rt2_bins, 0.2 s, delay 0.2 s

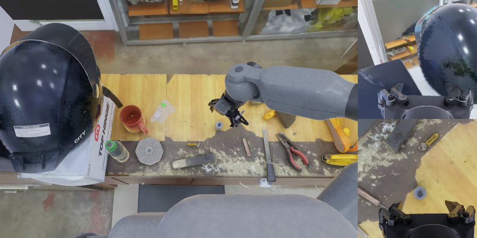R 422 -155 68, 1 1 -100, 67 74 1, 89. L 301 570 370, 72 -40 -57, -48 -88 0, 89. Camera 112 17 926, 34 0 -94, -1 -100 0

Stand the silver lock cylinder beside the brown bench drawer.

0 128 128 128 128 128 128 0 128 128 128 128 128 128 0
